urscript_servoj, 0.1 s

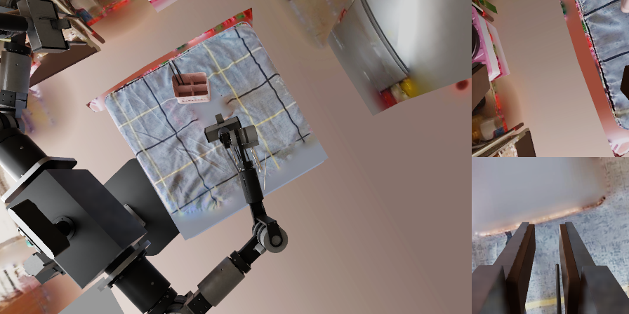R joints -8 88 8 -64 79 72 -5, 574 -43 93, 18 32 -93, 91 -42 3, 13. L joints -11 56 107 114 75 149 -44, 431 459 416, 49 -6 -87, -52 -82 -24, 74. Camera 483 -229 1387, 2 3 -100, 71 -70 0
servoj([-0.1418, 1.5373, 0.1457, -1.1110, 1.3813, 1.2575, -0.0856]) # right
rq_move(210) # right
servoj([-0.1906, 0.9786, 1.8762, 1.9943, 1.3087, 2.6021, -0.7752]) # left
rq_move(0) # left

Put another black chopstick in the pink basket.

servoj([-0.1388, 1.5939, 0.1238, -0.9180, 1.4139, 1.4038, -0.2443]) # right
